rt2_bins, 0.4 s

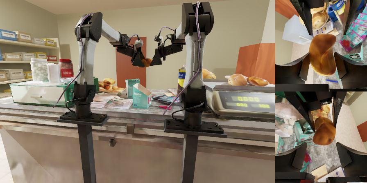R 409 -46 257, 22 94 -27, 90 -9 42, 87. L 430 18 248, 23 -91 -34, -82 1 -58, 67. Camera -476 -106 243, 96 18 -22, 18 -98 0

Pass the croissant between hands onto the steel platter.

0 131 141 125 128 128 127 0 128 128 128 128 128 128 79
